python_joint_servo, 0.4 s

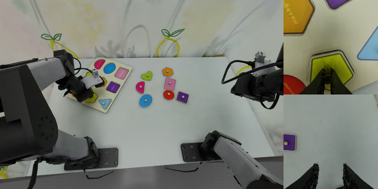R joints -29 55 60 -73 -2 -7, 179 -318 183, 34 -14 -93, -38 -93 0, 33. L joints 14 90 50 -44 10 70, 271 265 28, 15 -14 -98, -84 -54 -5, 9. Camera -29 58 578, 47 -6 -88, -6 -100 4
right.servo_j([-0.500, 0.968, 1.051, -1.275, -0.043, -0.117])
right.gripper.move(0.033)
left.servo_j([0.243, 1.565, 0.874, -0.763, 0.174, 1.221])
left.gripper.move(0.009)

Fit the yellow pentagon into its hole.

right.gripper.move(0.034)
left.servo_j([0.243, 1.565, 0.866, -0.751, 0.174, 1.221])
left.gripper.move(0.000)
